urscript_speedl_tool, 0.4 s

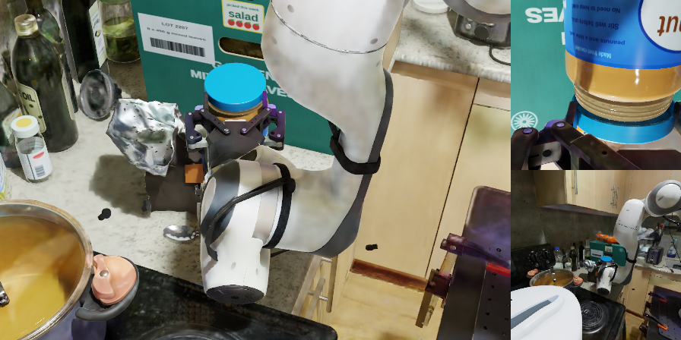R -31 561 799, -3 -14 99, -100 0 -3, 86. Camera 740, 0 67 75, 100 0 0

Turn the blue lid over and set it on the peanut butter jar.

speedl(in_tool([0.009, -0.001, 0.013, 0.01, 0.17, 0.00]), a=5)
rq_move(123)
